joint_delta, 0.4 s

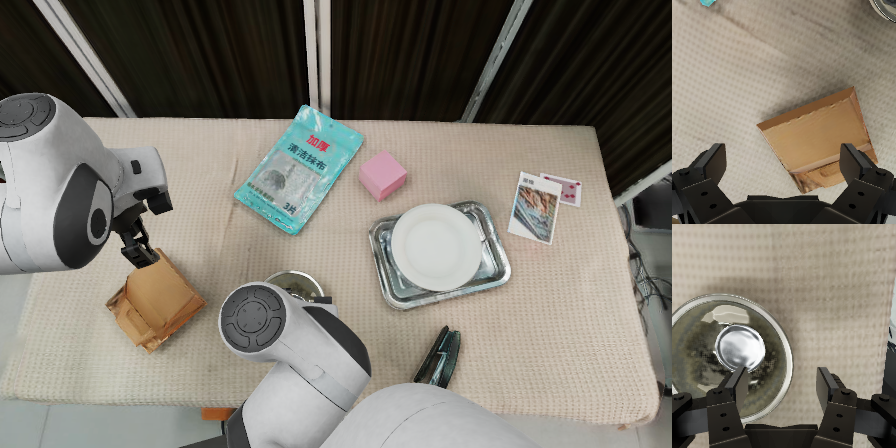R joints 10 -1 39 -154 -8 156 97, 286 65 103, 8 0 -100, -100 -6 -8, 52. L joints 9 -12 -2 -149 0 137 27, 423 303 190, -1 0 -100, -91 -42 1, 85. Camera 183 -21 892, 37 2 -93, 6 -100 1

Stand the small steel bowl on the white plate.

R489513506505489506509501 L500500500500500500498499
